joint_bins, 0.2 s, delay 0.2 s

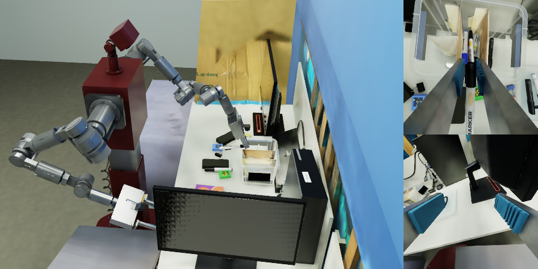R joints 32 -100 84 123 -24 3 -148, 227 -385 163, 93 0 -36, -12 -94 -32, 74. L joints -135 -100 148 -77 -12 94 -67, 541 124 159, 44 -3 -90, 11 -99 8, 16. Camera 503 -1498 1314, -9 82 -56, 99 10 0

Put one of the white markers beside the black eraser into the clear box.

128 128 128 128 128 128 128 255 118 117 131 161 137 97 130 0
